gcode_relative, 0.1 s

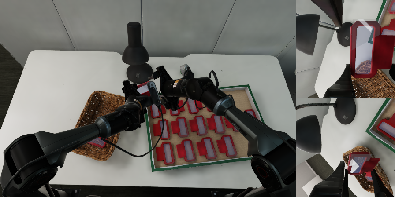R 379 -36 236, 40 51 -76, -69 -38 -62, 89. L 365 45 203, 69 -1 -72, -68 -36 -64, 70. Camera 0 0 889, 46 0 -89, 2 -100 1

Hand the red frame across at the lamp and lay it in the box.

T1 G91 G1 X1.9 Y5.2 Z-4.6 A0.2 B-0.3 C0.4 S90.0
T2 G91 G1 X0.1 Y-0.3 Z0.2 A0.0 B0.0 C0.0 S59.4
